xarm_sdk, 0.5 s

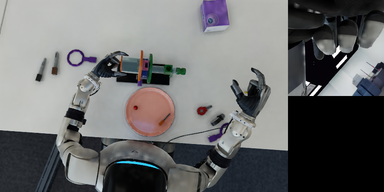R 302 -278 268, 80 56 -20, -57 63 -53, 47, tips -16 -67 127, -16 -128 125, -1 -82 78, 13 -84 74, 29 -88 66. L 326 83 122, 7 -98 16, 100 7 -1, 55, tips 17 56 136, 15 125 135, 20 80 83, 32 82 74, 44 86 63. Camera 132 -11 899, 12 2 -99, 13 -99 0
right.set_servo_cartesian([301.7, -278.2, 268.1, -110.4, 55.8, -72.1])
right.set_gripper_position(464)
right.move_thumb(-16.2, -67.0, 126.6)
right.move_index(-15.6, -127.7, 125.0)
right.move_middle(-1.3, -82.3, 77.8)
right.move_ring(13.1, -84.4, 73.6)
right.move_little(28.5, -88.4, 66.3)
left.set_servo_cartesian([325.7, 83.3, 122.4, -2.9, 80.6, -89.1])
left.set_gripper_position(542)
left.move_thumb(16.7, 56.0, 135.9)
left.move_index(15.1, 125.4, 134.8)
left.move_middle(19.5, 80.1, 82.6)
left.move_ring(32.1, 82.4, 74.2)
left.move_little(44.3, 85.8, 63.2)

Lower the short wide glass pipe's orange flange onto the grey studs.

right.set_servo_cartesian([301.5, -278.3, 268.0, -110.5, 55.9, -72.1])
right.set_gripper_position(479)
right.move_thumb(-15.9, -67.8, 126.5)
right.move_ring(13.1, -84.4, 73.4)
left.set_servo_cartesian([326.3, 84.7, 114.0, -1.3, 80.7, -87.1])
left.set_gripper_position(117)
left.move_thumb(16.6, 55.8, 135.9)
left.move_middle(19.5, 80.1, 82.5)
